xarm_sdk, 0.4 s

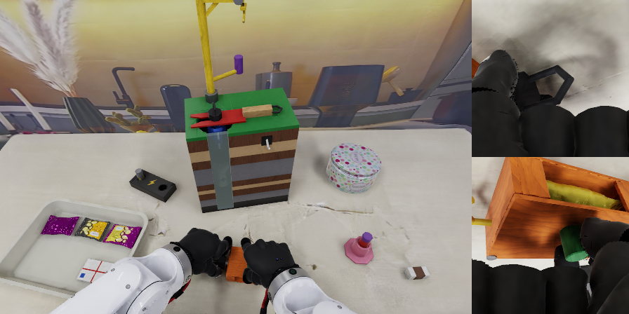R 339 -14 46, 15 57 -81, -97 25 0, 11, tips -25 -132 204, -14 -141 196, -30 -119 117, -5 -123 123, 0 -119 94. L 358 48 14, -7 -46 -89, 99 -17 0, 25, tips -4 122 219, 1 151 207, -11 112 130, -3 124 111, 16 121 105. Camera 71 -10 673, 69 2 -72, -2 -100 -4
right.set_servo_cartesian([338.8, -14.1, 46.3, 179.9, 35.8, -104.6])
right.set_gripper_position(102)
right.move_thumb(-24.5, -132.2, 203.7)
right.move_index(-13.9, -141.5, 196.4)
right.move_middle(-29.5, -118.9, 116.6)
right.move_ring(-5.0, -123.0, 122.7)
right.move_little(0.3, -118.7, 94.2)
left.set_servo_cartesian([358.1, 48.4, 14.0, 179.9, 27.5, 80.3])
left.set_gripper_position(229)
left.move_thumb(-4.3, 122.1, 219.2)
left.move_index(0.6, 150.7, 206.6)
left.move_middle(-10.9, 112.5, 130.2)
left.move_ring(-3.2, 123.6, 110.8)
left.move_little(16.4, 121.2, 105.3)

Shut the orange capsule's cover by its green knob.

right.set_servo_cartesian([339.5, -13.5, 46.3, 179.9, 36.1, -105.2])
right.set_gripper_position(254)
right.move_thumb(-25.0, -131.7, 203.9)
right.move_index(-14.4, -142.7, 197.3)
right.move_middle(-29.6, -119.0, 116.6)
right.move_little(0.2, -118.8, 94.0)
left.set_servo_cartesian([358.4, 48.9, 14.0, 179.8, 27.4, 80.4])
left.set_gripper_position(0)
left.move_thumb(-4.2, 122.4, 219.1)
left.move_index(0.5, 151.0, 206.7)
